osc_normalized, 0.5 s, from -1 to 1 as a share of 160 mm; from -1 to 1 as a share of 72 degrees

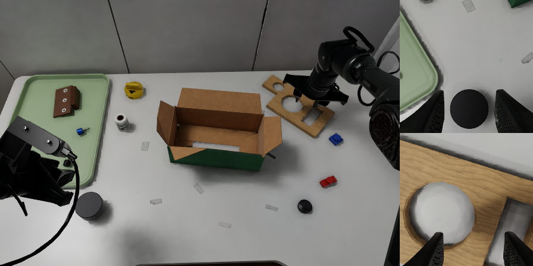R 501 -313 56, 24 -5 -97, -44 -90 -6, 43. L 227 248 209, 47 -29 -83, -51 -86 0, 35. Camera -1 -2 698, 53 -1 -85, -2 -100 0

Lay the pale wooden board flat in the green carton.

[-0.029, 0.016, 0.002, -0.007, 0.031, -0.126, 0.14, 0.000, 0.000, 0.000, 0.000, 0.000, 0.000, 0.30]
